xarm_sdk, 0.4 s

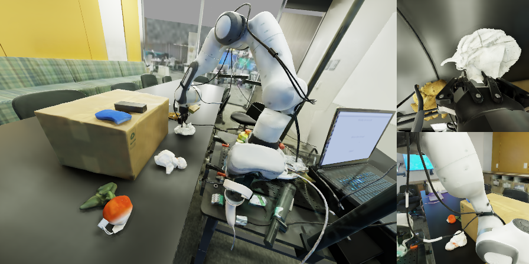R 501 -288 43, 1 0 -100, 7 100 0, 45. Camera 194 565 512, 17 -86 -49, -95 -27 15
arm.set_servo_cartesian([501.3, -288.3, 43.1, 179.9, 0.4, 176.2])
arm.set_gripper_position(433)

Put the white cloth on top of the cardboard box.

arm.set_servo_cartesian([497.8, -286.9, 126.5, 180.0, 0.0, 176.7])
arm.set_gripper_position(53)
